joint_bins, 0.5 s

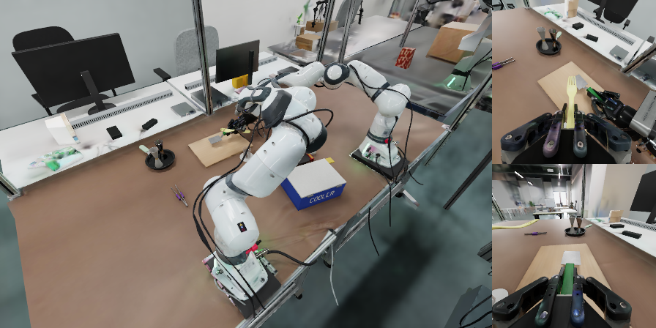R joints 13 68 37 -71 70 158 -126, 638 75 70, 16 90 -40, 98 -18 -1, 20. L joints -103 43 61 -110 -6 140 -94, 509 95 176, 51 30 -81, 66 -74 15, 15. Camera -352 753 964, 55 -46 -70, -64 -77 0

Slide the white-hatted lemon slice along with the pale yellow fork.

133 141 128 142 127 129 126 0 151 139 118 130 131 134 138 1
